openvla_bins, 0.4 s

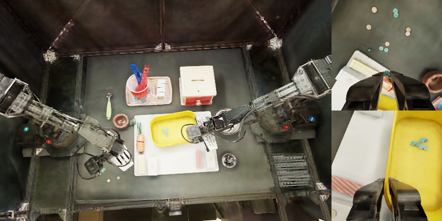R 110 129 941, -53 45 72, -32 -89 32, 5. L -169 173 871, -2 35 94, -63 -73 26, 10. Camera 976, -1 -36 -93

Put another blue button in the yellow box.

128 128 128 128 128 128 0 158 110 135 128 120 107 0
